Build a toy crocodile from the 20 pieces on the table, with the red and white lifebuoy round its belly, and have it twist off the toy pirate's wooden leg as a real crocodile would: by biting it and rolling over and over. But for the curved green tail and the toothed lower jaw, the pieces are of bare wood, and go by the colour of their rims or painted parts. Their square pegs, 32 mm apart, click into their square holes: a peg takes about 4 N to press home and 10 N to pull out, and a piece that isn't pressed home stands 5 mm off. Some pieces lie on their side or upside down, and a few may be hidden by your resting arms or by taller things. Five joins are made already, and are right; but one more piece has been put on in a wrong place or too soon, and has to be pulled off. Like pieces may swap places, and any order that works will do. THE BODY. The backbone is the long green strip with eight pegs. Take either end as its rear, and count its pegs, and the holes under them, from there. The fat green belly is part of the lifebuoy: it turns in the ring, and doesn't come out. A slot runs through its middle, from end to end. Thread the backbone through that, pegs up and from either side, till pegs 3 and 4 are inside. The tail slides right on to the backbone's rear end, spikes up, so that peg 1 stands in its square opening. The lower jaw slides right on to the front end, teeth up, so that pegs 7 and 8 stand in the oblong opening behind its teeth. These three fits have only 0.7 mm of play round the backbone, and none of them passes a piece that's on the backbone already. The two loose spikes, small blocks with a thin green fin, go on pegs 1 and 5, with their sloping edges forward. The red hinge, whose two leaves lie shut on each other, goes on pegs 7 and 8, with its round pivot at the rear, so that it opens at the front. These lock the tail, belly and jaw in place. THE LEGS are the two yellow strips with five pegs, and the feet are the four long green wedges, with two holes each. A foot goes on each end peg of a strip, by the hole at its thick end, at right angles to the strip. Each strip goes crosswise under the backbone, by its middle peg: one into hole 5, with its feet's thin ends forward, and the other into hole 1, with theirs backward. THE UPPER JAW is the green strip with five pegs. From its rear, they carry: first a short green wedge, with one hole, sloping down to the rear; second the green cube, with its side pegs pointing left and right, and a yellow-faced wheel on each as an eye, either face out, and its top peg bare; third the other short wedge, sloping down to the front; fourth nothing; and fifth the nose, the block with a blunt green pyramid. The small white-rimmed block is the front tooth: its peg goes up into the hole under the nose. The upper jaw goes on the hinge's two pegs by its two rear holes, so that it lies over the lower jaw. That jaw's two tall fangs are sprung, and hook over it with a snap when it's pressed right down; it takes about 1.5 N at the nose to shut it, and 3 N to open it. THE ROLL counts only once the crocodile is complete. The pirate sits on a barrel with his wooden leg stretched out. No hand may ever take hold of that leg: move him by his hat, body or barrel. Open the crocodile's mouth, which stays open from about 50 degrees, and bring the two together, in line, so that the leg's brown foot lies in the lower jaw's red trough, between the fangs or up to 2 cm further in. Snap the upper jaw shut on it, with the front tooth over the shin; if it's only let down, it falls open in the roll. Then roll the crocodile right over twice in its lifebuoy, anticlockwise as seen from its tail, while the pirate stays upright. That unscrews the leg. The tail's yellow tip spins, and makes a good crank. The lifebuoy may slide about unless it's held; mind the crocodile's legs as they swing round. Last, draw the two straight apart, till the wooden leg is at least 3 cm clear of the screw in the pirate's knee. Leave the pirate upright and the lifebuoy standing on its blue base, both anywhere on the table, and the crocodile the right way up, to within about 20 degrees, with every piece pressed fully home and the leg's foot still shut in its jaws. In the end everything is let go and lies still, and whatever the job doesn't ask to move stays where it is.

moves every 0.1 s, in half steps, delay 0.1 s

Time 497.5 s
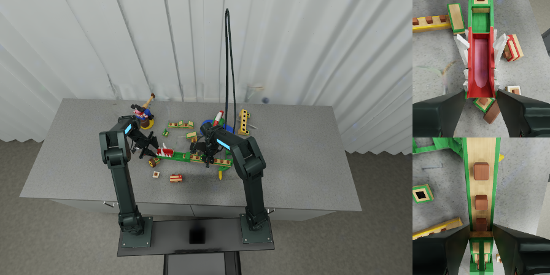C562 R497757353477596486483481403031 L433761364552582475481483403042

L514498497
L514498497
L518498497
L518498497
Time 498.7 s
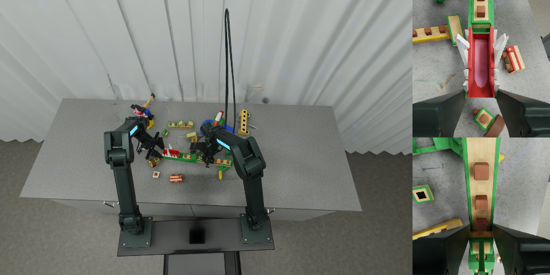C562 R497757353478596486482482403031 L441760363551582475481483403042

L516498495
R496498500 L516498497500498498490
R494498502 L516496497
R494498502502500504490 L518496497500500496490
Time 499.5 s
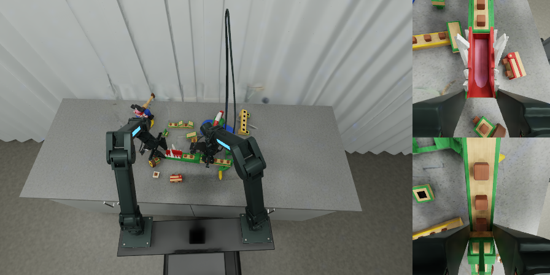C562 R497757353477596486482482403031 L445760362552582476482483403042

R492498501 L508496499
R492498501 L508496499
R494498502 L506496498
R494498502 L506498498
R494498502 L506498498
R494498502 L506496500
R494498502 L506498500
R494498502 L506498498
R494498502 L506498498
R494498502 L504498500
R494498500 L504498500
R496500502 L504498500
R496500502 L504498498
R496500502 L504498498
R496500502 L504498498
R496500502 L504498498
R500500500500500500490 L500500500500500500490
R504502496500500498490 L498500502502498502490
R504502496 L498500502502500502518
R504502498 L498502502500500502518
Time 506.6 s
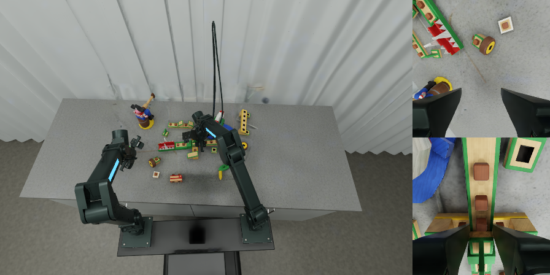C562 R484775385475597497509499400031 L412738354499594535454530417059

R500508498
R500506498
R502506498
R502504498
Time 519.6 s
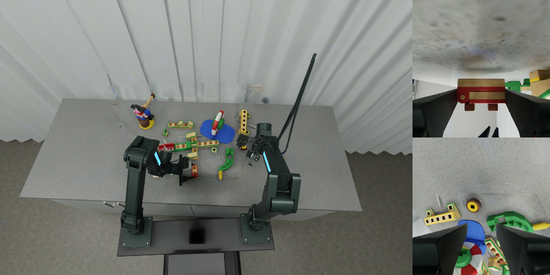C562 R556739360498595532453528416041 L481777344587550504496500600063

L498512498
L500514496
L498514498
L498512498
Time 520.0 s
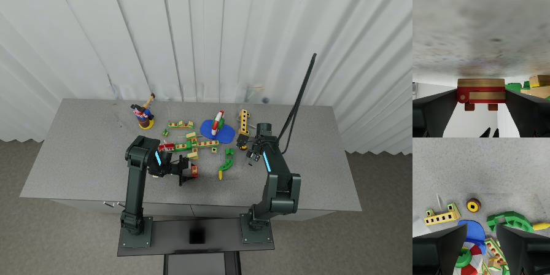C562 R556739360498595532453528416041 L481779344587549503496500600063

L500506500
L500504498
hold
L500504498
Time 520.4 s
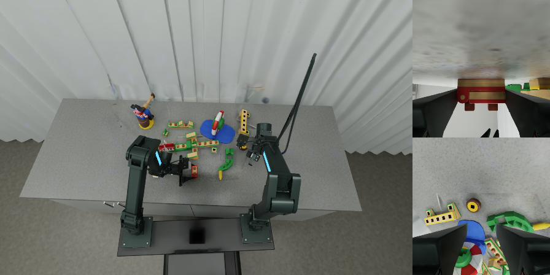C562 R556739360498595532453528416041 L481780345587549504496499600063

L500504498
hold
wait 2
L500500498498500500519
L500500498498500500519
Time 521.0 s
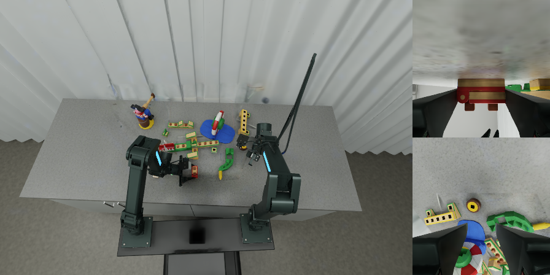C562 R556739360498595532453528416041 L481780344587549503496500600066

L500500498498500500514
hold
hold
hold
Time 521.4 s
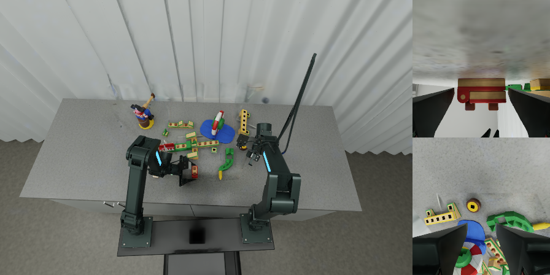C562 R556739360498595532453528416041 L481780344587549503496500600080

hold
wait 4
L488494499
L476488500
L460478499504502504500
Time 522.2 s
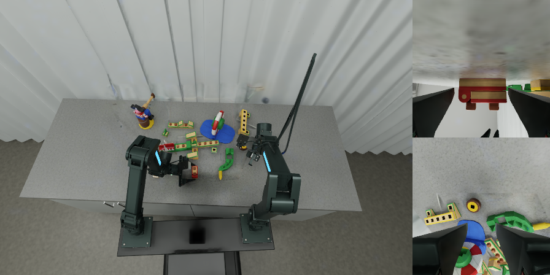C562 R556739360498595532453528416041 L480780344587549503496501600080

L450474496507506509500
L456472497516522521493
L464476499522534534493
L482478505529554544491
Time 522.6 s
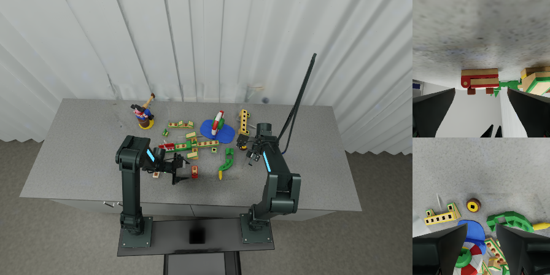C562 R556739360498595532453528416041 L472773346582557499506492599074

L493482508530566550494
L504486504524578550492
L508492501521582548495
L506496496513588541493
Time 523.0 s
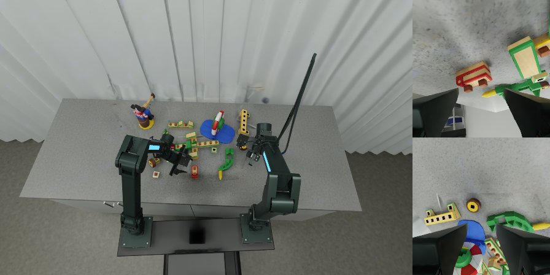C562 R556739360498595532453528416041 L474769350562577484546481587066

L506498494507590537495
L506496496500592532494
L508494497496594528500
L507504488490592523500
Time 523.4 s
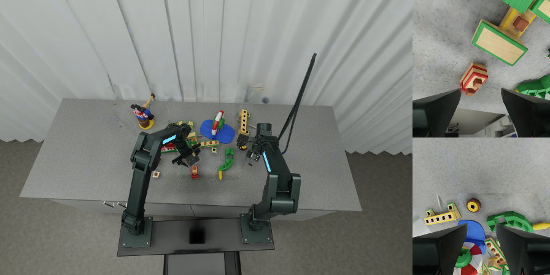C562 R556739360498595532453528416041 L479768353531588464587489548059

L503512482484586521500
L494522473487554515500
L484526469489526509500
L483516483496508506500
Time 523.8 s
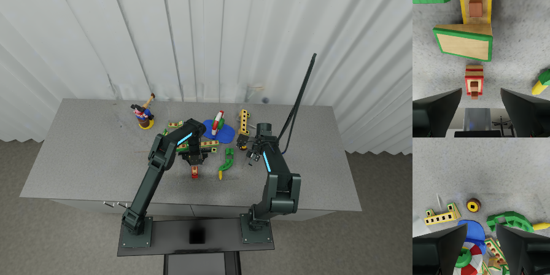C562 R556739360498595532453528416041 L482771351505587451600498506058

L486510493498504506500
L488504495
L488502495
L490500495
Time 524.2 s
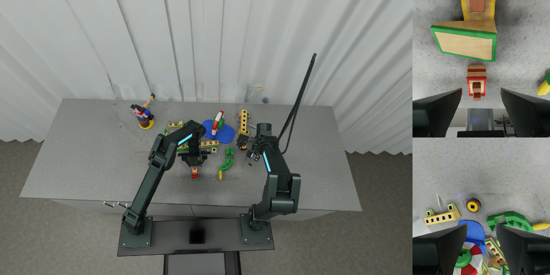C562 R556739360498595532453528416041 L482772351504587451600498506058

L490500497
L490500495
L494500496
hold
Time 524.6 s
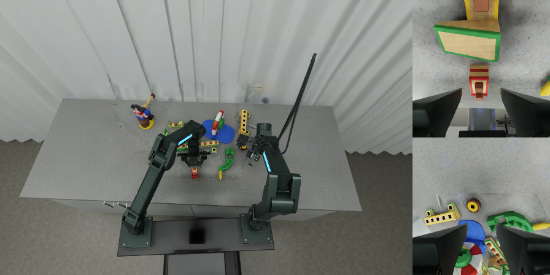C562 R556739360498595532453528416041 L481772350502587451600500505058

hold
hold
L498510494
L499518488
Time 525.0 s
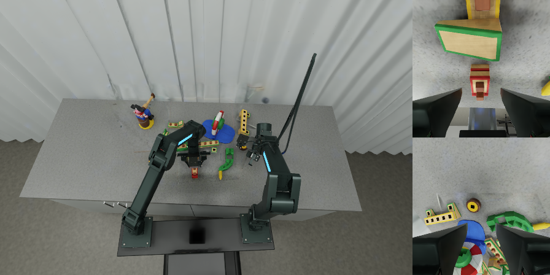C562 R556739360498595532453528416041 L480773349501587450600501504058

L503526488
L507524492
L506520494
L504518496
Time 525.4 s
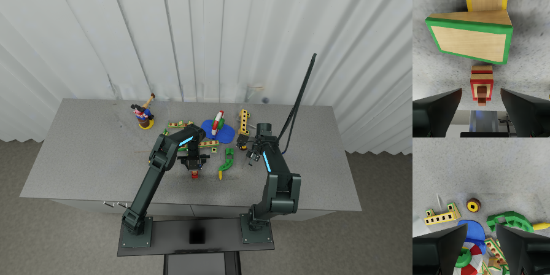C562 R556739360498595532453528416041 L480777347501586449600501503058

L506516496
L506514496
L504516494
L504512496
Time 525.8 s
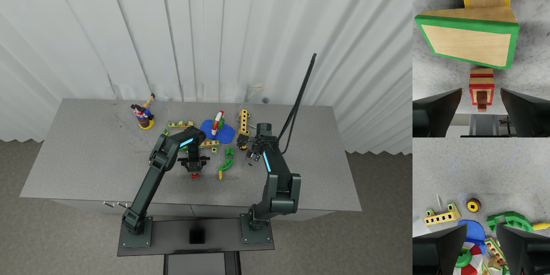C562 R556739360498595532453528416041 L480780345501587450600501503058

L506510498
L506506500
L506506500500498498460
L504504500500498498460
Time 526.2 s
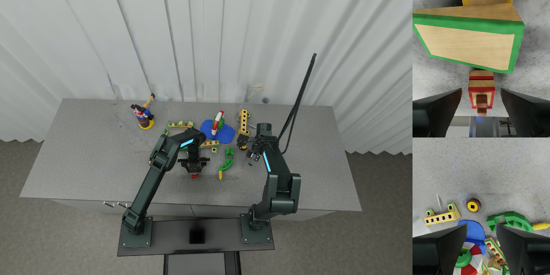C562 R556739360498595532453528416041 L480781345501587450600501503045

L504502500500498498471
L506500502502498498485
L504500502502498498485
L504500502502498498485
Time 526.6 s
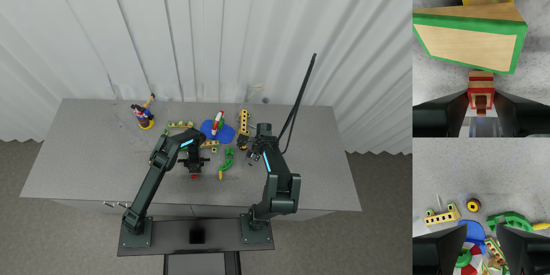C562 R556739360498595532453528416041 L480781345501587450600501503031

L504500502
L504500500
L504502502
L504502502
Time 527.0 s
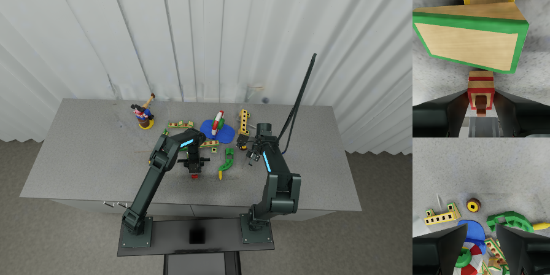C562 R556739360498595532453528416041 L480781345501587451600501504031

L504500502
L504500502
L504500500
L504500500
L504500502
hold
L502492500
L500482500
L493442510504480502490
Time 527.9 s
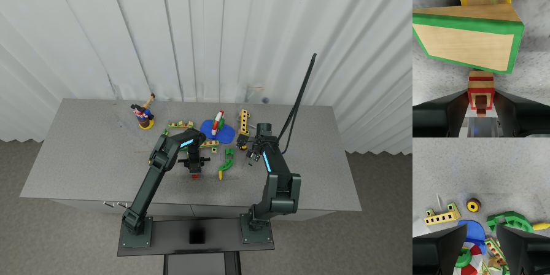C562 R556739360498595532453528416041 L481781345503587451600499505031

L483402515506458506490
L465400542506428506490
L449422560505408508490
L441454570502398506490
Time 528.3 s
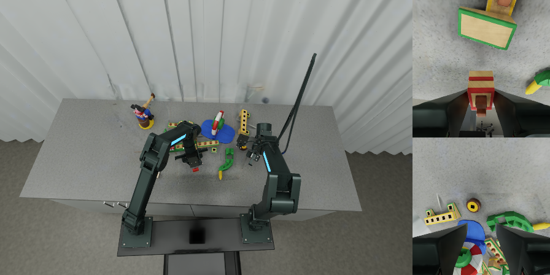C562 R556739360498595532453528416041 L478765353520590461591498542031

L444466574502398504490
L450472577498398498490
L450476579496398494490
L445486588495398488490
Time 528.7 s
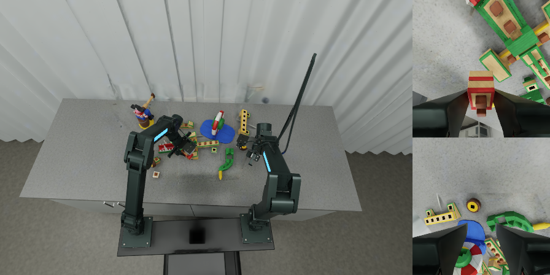C562 R556739360498595532453528416041 L469760365538590479555497584031

L443496596493400485490
L454530577493418485490
L470560554493436487490
L488558521493466491490
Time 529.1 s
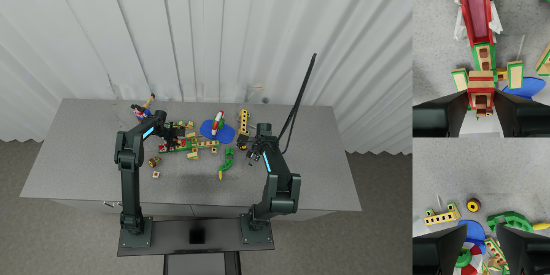C562 R556739360498595532453528416041 L459764381551586504496498600031

L499534510498486496490
L500508506
L496504502
L496502500
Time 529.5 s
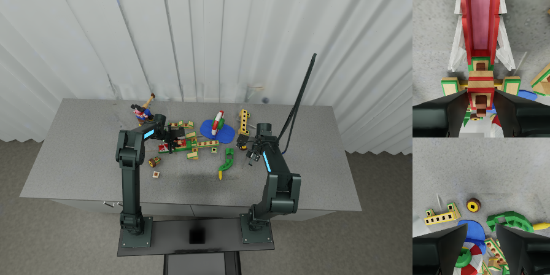C562 R556739360498595532453528416041 L459768383553585506490499600031

L496502498
L496502498
L496502500
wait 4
L496504500498502502490
L494508500498504502490
L494508498
L498508498
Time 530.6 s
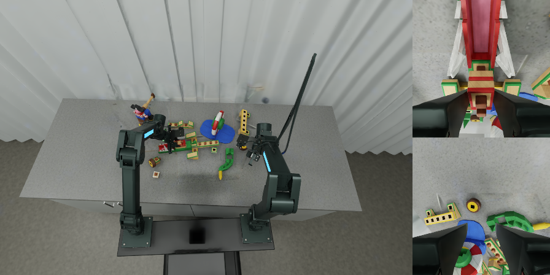C562 R556739360498595532453528416041 L458770382553585504491501600031

L500504500
L500504500
L500504500
L500508500
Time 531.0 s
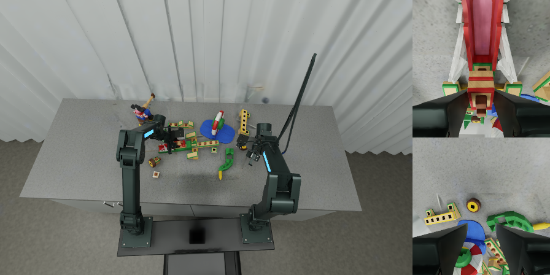C562 R556739360498595532453528416041 L458770382553585504491501600031

L500508502
L502508502
L500506502
L500504500
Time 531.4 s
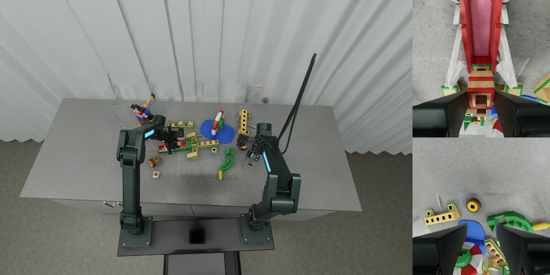C562 R556739360498595532453528416041 L458772382553585504491500600031

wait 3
L498508498
L494516496498500498490
L492522493
L492516493
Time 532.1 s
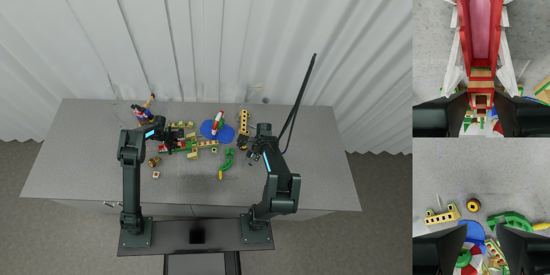C562 R556739360498595532453528416041 L458773382554584504491500600031

L491522489
L489530487495500508490
L487534485493500510490
L485538483493500514490
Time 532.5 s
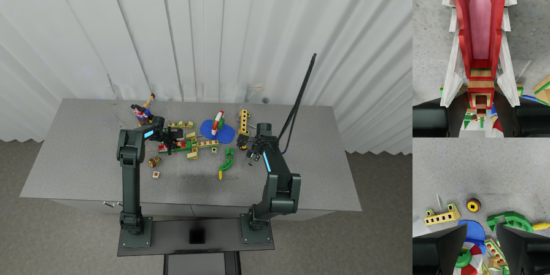C562 R556739360498595532453528416041 L458773382556583505491500600031

L483540481493500514490
L480542478493500516490
L478542476491500517490
L476548474491500519490
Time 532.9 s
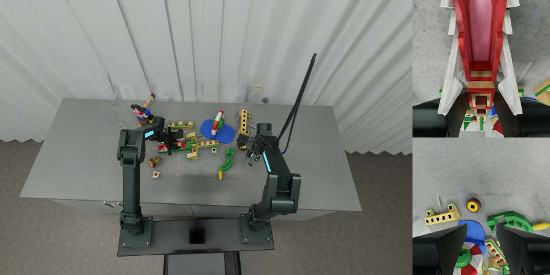C562 R556739360498595532453528416041 L458774382556583504491501600031

L474552472488500521490
L474552472488500521490
L472550472490498521490
L472550472490498521490
L472550474490498521490
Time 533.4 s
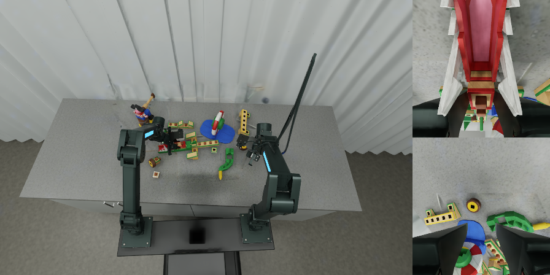C562 R556739360498595532453528416041 L458774382556582505491501600031

L472550474490500521490
L472552472490500521490
L472550472490500521490
L472550474490500521490
L472550472490500521490
L487520489495500510490
L504490506502500498490
L504492504500500498519
L502498500500500500519
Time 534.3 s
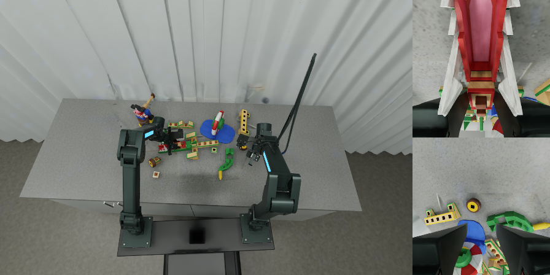C562 R556739360498595532453528416041 L458774383556582504491501600034

L502498500500500500514
hold
hold
hold
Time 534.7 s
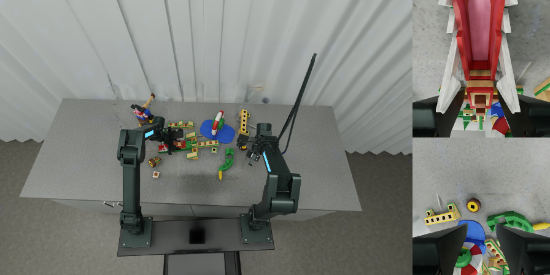C562 R556739360498595532453528416041 L459774383556582504491501600048

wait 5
R484510505500488496500 L492490499
R465518507499476492500 L486480499
R437534515497444480505 L470458498
R420542520498420472505 L458442497502498502500
R418542522498406468507 L447420488503490510500
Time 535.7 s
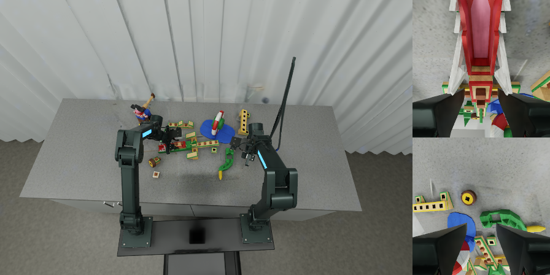C562 R545744362497595530484529406045 L454767382556583505490500600048

R428536523500404466500 L439408482505482518500
R432534521500402466505 L428410465508472527500
R434536519498402466500 L419418452510466531500
R434536519498400466505 L410432443509462535500
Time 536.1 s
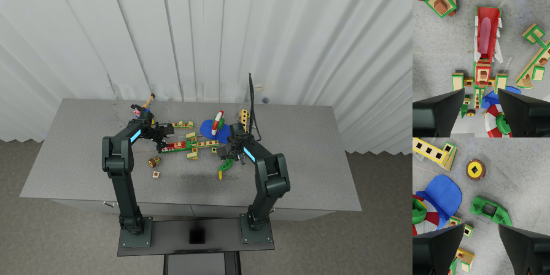C562 R530751366497596527546525415052 L442750375542589516477494597048

R434538519498400466500 L404438447511458537500
R430542519498400466500 L398446442511458537500
R428546519496400466500 L396448440511458535500
R430556521496410468500 L400464441510462531500
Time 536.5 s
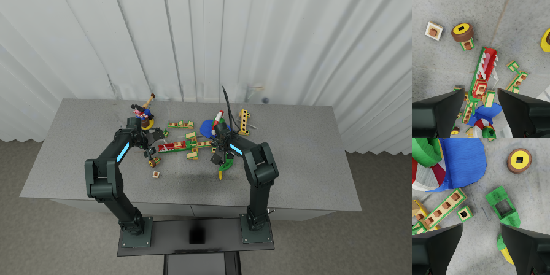C562 R516758371499597526591512459055 L425739363515594529457480588048

R436566523498420470500 L404480441508468525500
R467560516499452480500 L431500459505480516500
R493546510499478488500 L453508479505488510500
R510524505498494494500 L480506497506496506500
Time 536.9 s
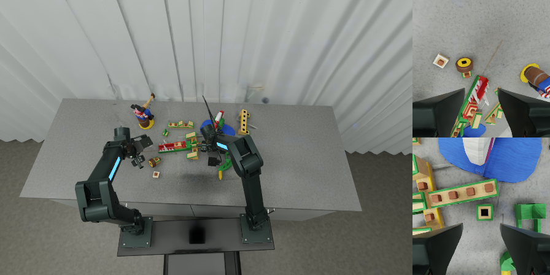C562 R506768374501597525600501492055 L412738354500595532447473580048

R510514501 L488498503
R508508499 L493494510
R508508497 L495494508
R508508497 L496494506
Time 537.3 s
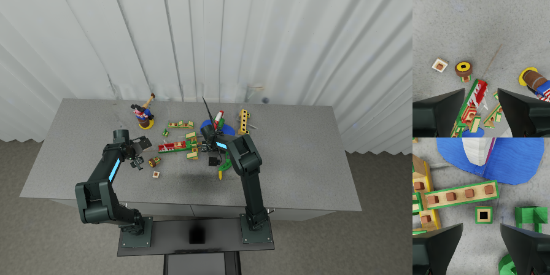C562 R507768375501597526600501493055 L411739353499594533447472580048

R508508497 L496494506
R506506496 L496496506
R504502498 L498498504
hold
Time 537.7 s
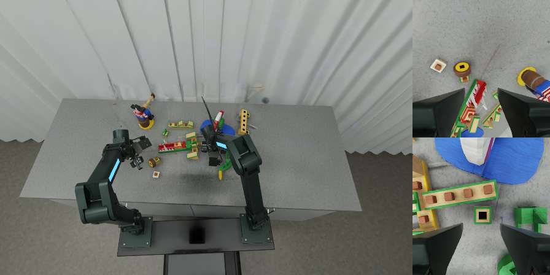C562 R507769375502597525600500493055 L410738354498594534447470579048

hold
hold
R502512502
R502522504
R501528508
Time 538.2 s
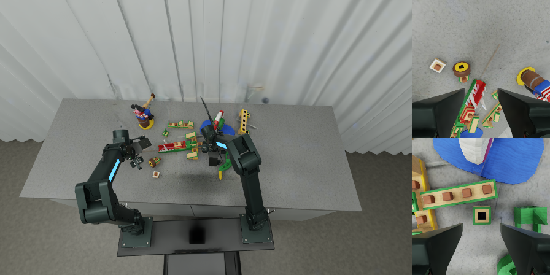C562 R508771375503597524600499493055 L410738354498594534447470579048

R499524510
R497520510
R497516510
R497514510
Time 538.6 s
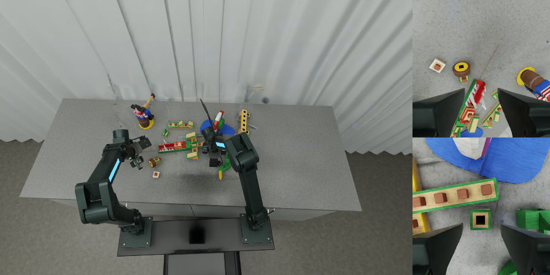C562 R508776376503597524600499493055 L410738354498594534447470579048

R497512508
R497512508
R498510506
R498506504
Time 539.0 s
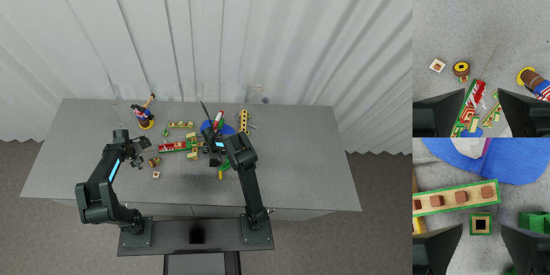C562 R508778377503597524600499493055 L410738354498594534447470579048

R498504504
R498502504502502502461
R498502502502502500461
R496500502502500500474
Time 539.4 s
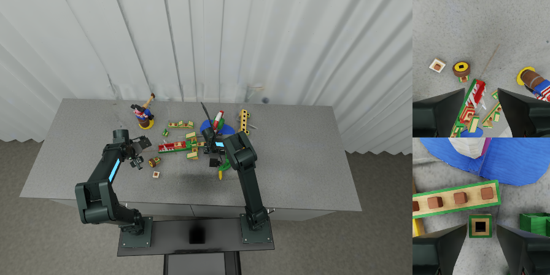C562 R508779377503597525600499493031 L410738354498594534447470579048

R498500500500500500485
R496500500500500502485
R496500500500500502485
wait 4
R498492500 L518498505505488490500
R498482500 L535496511511476481500
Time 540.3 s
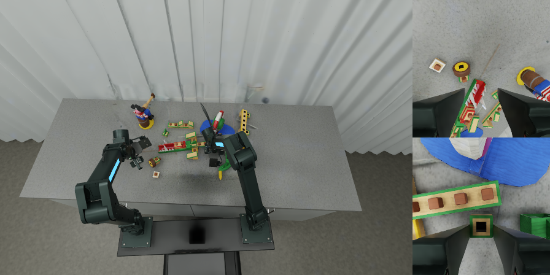C562 R508779377503597525600499493031 L411738354498594535446470578048

R496458500497512510490 L559494516523456458500
R490438501493522520490 L575494519530440440500
R482432501485540535490 L576492524529436426500
R478438496477554544490 L572488527526436420500
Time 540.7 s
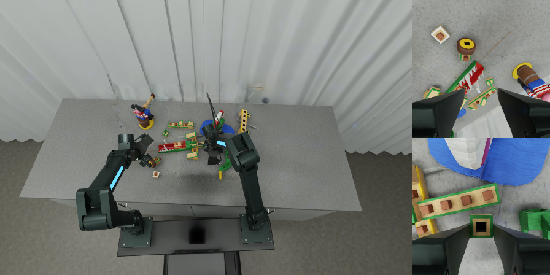C562 R506771378497597523598507484031 L421738356509587548421477557048

R473444492466564552490 L566486527520440415500
R466444494460570555490 L566486525517446411500
R466446494454572557490 L564484525509454406500
R465446491450572554490 L562482525505458404500
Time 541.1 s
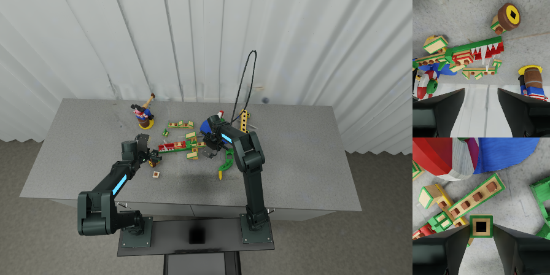C562 R502762378473596510579528445031 L434738359530571564405519523048

R465446491444570552490 L563480523497466402500
R462448493440568550490 L563480521491474401500
R464450493434564549490 L563478521485482401500
R464450493430562547490 L563478521479488400500
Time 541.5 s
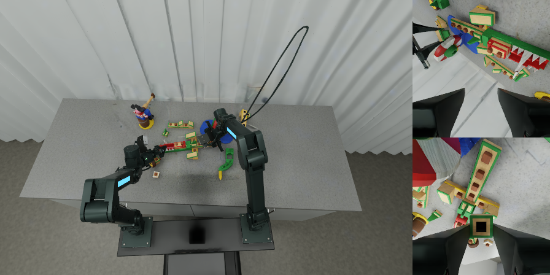C562 R495752377443582496533519408031 L447736363555547569435576500048

R462444493426558547490 L565478519471496404500
R460440495425554545490 L567478517467504405500
R458436497425546543490 L573476517460512411500
R458432499425540539490 L575474518456518415500
